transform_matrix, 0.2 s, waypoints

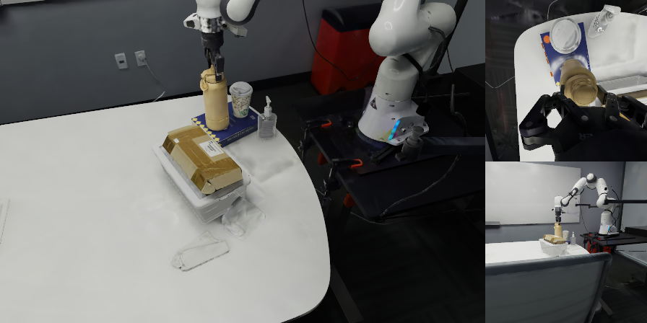R 466 -355 274, -1 1 -100, -10 99 1, 68. Camera 704 735 935, -21 -68 -70, -95 30 0
matrix: -0.995 -0.104 -0.010 0.466 -0.104 0.995 0.010 -0.355 0.009 0.011 -1.000 0.274; gripper: 0.068

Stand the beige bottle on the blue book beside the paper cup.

matrix: -0.993 -0.122 0.000 0.473 -0.122 0.993 0.006 -0.356 -0.001 0.006 -1.000 0.267; gripper: 0.027
